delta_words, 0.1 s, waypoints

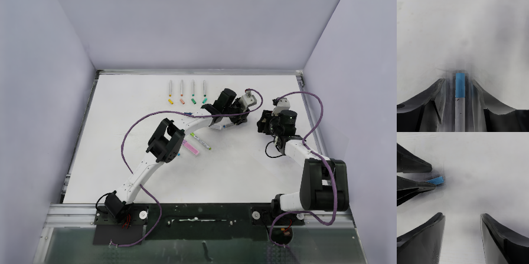R 303 864 545, -13 52 84, 99 15 6, 40. L 229 917 612, 83 48 28, 33 -2 -94, 32. Camera 954, 1 87 50, 100 -1 0

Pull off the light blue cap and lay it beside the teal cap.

R down 1 near 1 tipnear 1 open 1 L right 1 down 10 near 1 tipaway 1 ccw 1 close 1
